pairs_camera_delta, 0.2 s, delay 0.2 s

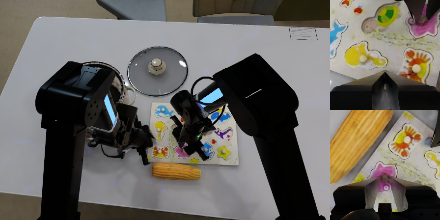R 61 127 866, -13 57 81, -55 -72 42, 19. L -38 101 886, 51 18 84, 26 90 -35, 0. Camera 850, -6 -46 -89

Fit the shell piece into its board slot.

R: position x=-1 y=-7 z=-17 rotation rx=-0.1 ry=-0.1 rz=+0.1 grip=+10 | L: position x=-11 y=+15 z=+4 rotation rx=-2.6 ry=-3.5 rz=+0.7
